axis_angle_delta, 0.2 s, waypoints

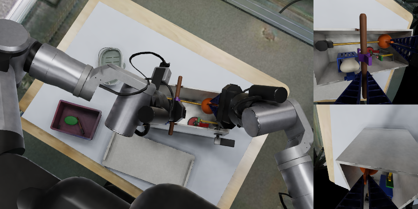R 408 0 134, 12 37 -92, -91 -34 -26, 10. L 315 87 185, 30 -24 -92, 32 -89 34, 12. Camera 149 44 1125, 17 10 -98, 50 -86 0

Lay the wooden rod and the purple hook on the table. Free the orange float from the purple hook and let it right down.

right position: -0.2 -0.5 -1.4; rotation: 0.61 0.79 0.00 2.1; gripper: 0.4
left position: 0.1 0.1 2.1; rotation: -0.59 -0.80 -0.05 0.3; gripper: 0.5
